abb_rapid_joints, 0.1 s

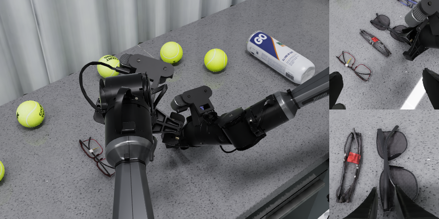R joints 60 97 -59 -64 43 113, 328 -42 40, 74 4 -67, -7 -99 -14, 19. L joints -34 75 -78 -6 59 24, 279 92 200, 47 -40 -79, -79 -59 -18, 99. Camera -174 404 724, 58 -47 -67, -63 -78 0
T_ROB_R: MoveAbsJ [60.3,96.6,-58.7,-64.4,43.4,113.4], vmax, fine, tool0;
T_ROB_R: g_MoveTo 18.6;
T_ROB_L: MoveAbsJ [-34.0,75.4,-78.2,-6.1,58.9,24.3], vmax, fine, tool0;
T_ROB_L: g_MoveTo 99.3;

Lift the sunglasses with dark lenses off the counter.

T_ROB_R: MoveAbsJ [60.2,96.7,-58.9,-64.1,42.8,113.2], vmax, fine, tool0;
T_ROB_R: g_MoveTo 17.7;
T_ROB_L: g_MoveTo 99.8;
